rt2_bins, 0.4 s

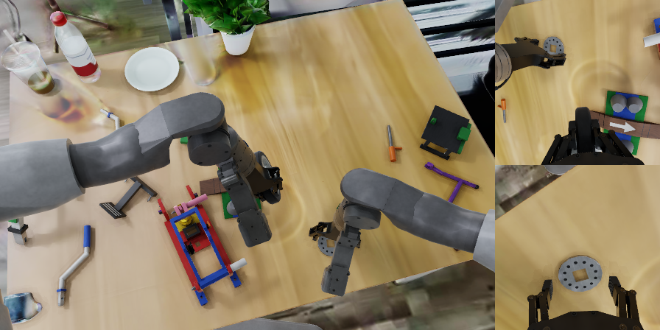R 357 -144 26, 0 0 -100, 15 99 0, 71. L 394 10 179, 2 -38 -92, -30 88 -37, 20. Camera 123 25 878, 43 4 -90, 10 -100 0

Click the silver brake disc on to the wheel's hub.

0 127 128 120 128 128 128 0 128 128 128 128 128 128 255
